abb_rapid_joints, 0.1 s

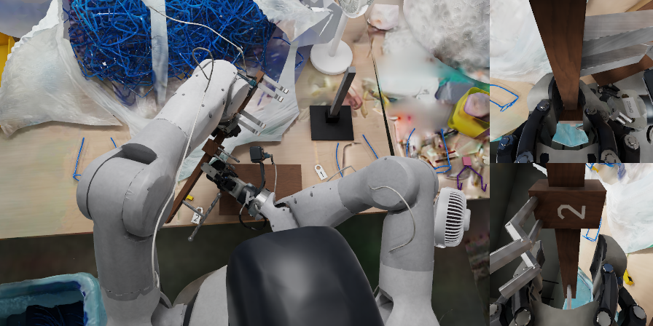R joints -162 88 126 -115 72 -37 -60, 382 154 167, 56 83 3, 30 -17 -94, 60. L joints 131 89 -114 -81 -69 -9 -60, 467 114 199, 5 0 -100, -56 -83 -3, 17. Camera 45 54 1144, 34 0 -94, 2 -100 0
T_ROB_R: MoveAbsJ [-161.6,88.5,126.4,-114.8,71.7,-37.2,-59.8], vmax, fine, tool0;
T_ROB_R: g_MoveTo 59.6;
T_ROB_L: MoveAbsJ [130.6,89.1,-114.1,-80.9,-69.5,-9.4,-59.7], vmax, fine, tool0;
T_ROB_L: g_MoveTo 17.4;

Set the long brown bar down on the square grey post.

T_ROB_R: MoveAbsJ [-161.8,89.1,126.7,-113.7,72.6,-37.2,-58.9], vmax, fine, tool0;
T_ROB_R: g_MoveTo 60.4;
T_ROB_L: g_MoveTo 0.0;
